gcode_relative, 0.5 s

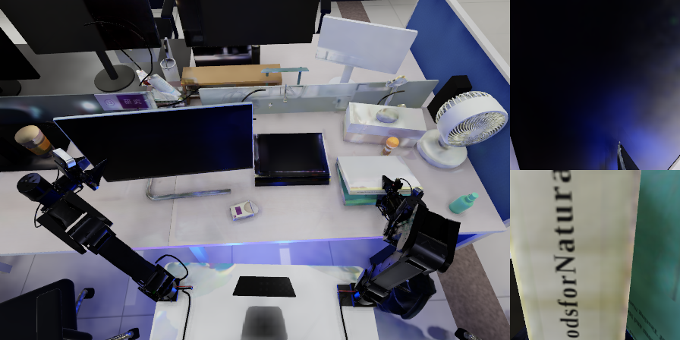R 356 -416 92, 95 -1 -30, -30 -2 -95, 39. L 354 538 219, 83 -56 -3, -56 -83 2, 46. Camera -129 20 957, 52 2 -85, 3 -100 -1

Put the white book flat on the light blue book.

T1 G91 G1 X3.3 Y0.1 Z-5.0 A-0.3 B10.1 C0.0 S64.4
T2 G91 G1 X0.0 Y0.0 Z0.0 A0.0 B0.0 C0.0 S1.1
